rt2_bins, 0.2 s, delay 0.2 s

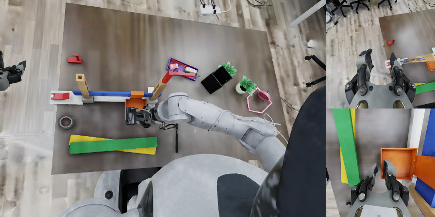R 300 97 48, 0 51 -86, 100 0 1, 16. L 434 490 270, 82 -16 -56, -19 -98 0, 47. Camera 141 208 875, 24 -26 -94, -6 -96 26

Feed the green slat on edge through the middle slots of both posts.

0 111 114 131 103 129 128 221 128 128 128 128 128 128 156
